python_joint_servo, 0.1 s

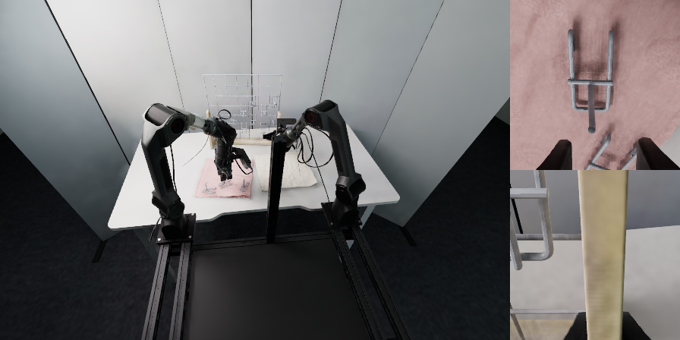R joints 34 124 -57 56 -47 -27, 475 -148 88, 91 -11 -41, -11 -99 1, 11. L joints -45 98 -52 10 54 21, 208 141 83, 3 15 -99, -95 -29 -7, 30. Camera -487 81 780, 71 -8 -70, -11 -99 0
right.servo_j([0.597, 2.160, -1.000, 0.971, -0.818, -0.469])
right.gripper.move(0.011)
left.servo_j([-0.780, 1.708, -0.911, 0.173, 0.937, 0.375])
left.gripper.move(0.030)

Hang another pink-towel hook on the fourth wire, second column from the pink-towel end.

right.servo_j([0.602, 2.158, -0.999, 0.973, -0.819, -0.466])
right.gripper.move(0.000)
left.servo_j([-0.801, 1.694, -0.940, 0.190, 0.949, 0.370])
